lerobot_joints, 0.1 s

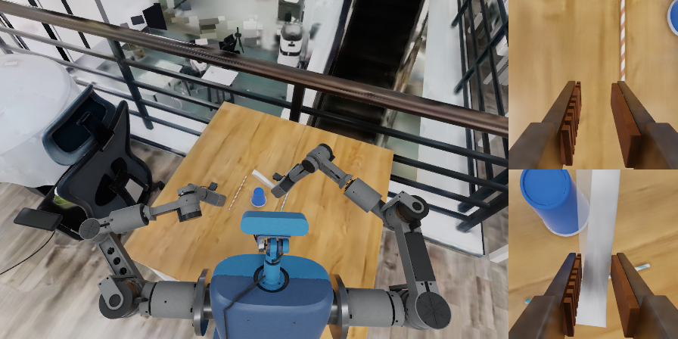R joints 37 93 -45 98 74 -5, 478 -42 128, 22 30 -93, 80 -61 0, 17. L joints -43 49 -113 -83 78 -53, 425 225 128, 42 -15 -90, -35 -94 0, 17. Camera -121 35 1138, 57 2 -82, 4 -100 0
{"right_j1.pos": 37.0, "right_j2.pos": 92.6, "right_j3.pos": -45.2, "right_j4.pos": 98.2, "right_j5.pos": 73.6, "right_j6.pos": -5.0, "right_grip.pos": 26, "left_j1.pos": -42.6, "left_j2.pos": 48.8, "left_j3.pos": -112.7, "left_j4.pos": -82.5, "left_j5.pos": 78.3, "left_j6.pos": -53.3, "left_grip.pos": 26}

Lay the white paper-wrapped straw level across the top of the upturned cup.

{"right_j1.pos": 36.5, "right_j2.pos": 96.1, "right_j3.pos": -45.9, "right_j4.pos": 96.8, "right_j5.pos": 72.8, "right_j6.pos": -1.0, "right_grip.pos": 22, "left_j1.pos": -42.6, "left_j2.pos": 48.8, "left_j3.pos": -112.7, "left_j4.pos": -82.5, "left_j5.pos": 78.3, "left_j6.pos": -53.3, "left_grip.pos": 26}
